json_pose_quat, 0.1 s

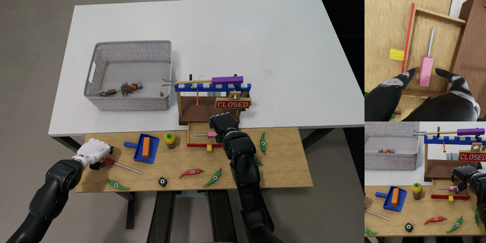R 501 -106 63, 12 19 -97, 98 13 15, 30, tips 2 89 167, 2 138 186, -10 96 122, -27 101 119, -48 106 117. L 430 292 35, -1 0 -100, 91 -42 -1, 42, tips -5 96 166, -3 155 173, 7 109 114, 24 112 115, 42 111 114. Camera 146 -12 862, 45 2 -89, -4 -100 -4
{"right": {"position": [0.501, -0.106, 0.063], "rotation": [0.017, -0.649, -0.752, -0.112], "gripper": 0.030, "thumb": [0.002, 0.089, 0.167], "index": [0.002, 0.138, 0.186], "middle": [-0.010, 0.096, 0.122], "ring": [-0.027, 0.101, 0.119], "little": [-0.048, 0.106, 0.117]}, "left": {"position": [0.430, 0.292, 0.035], "rotation": [0.001, -0.842, -0.539, 0.005], "gripper": 0.042, "thumb": [-0.005, 0.096, 0.166], "index": [-0.003, 0.155, 0.173], "middle": [0.007, 0.109, 0.114], "ring": [0.024, 0.112, 0.115], "little": [0.042, 0.111, 0.114]}}

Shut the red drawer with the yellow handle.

{"right": {"position": [0.478, -0.120, 0.067], "rotation": [-0.013, -0.591, -0.798, -0.118], "gripper": 0.041, "thumb": [0.002, 0.088, 0.168], "index": [0.002, 0.139, 0.186]}, "left": {"rotation": [0.002, -0.842, -0.539, 0.006], "gripper": 0.040}}
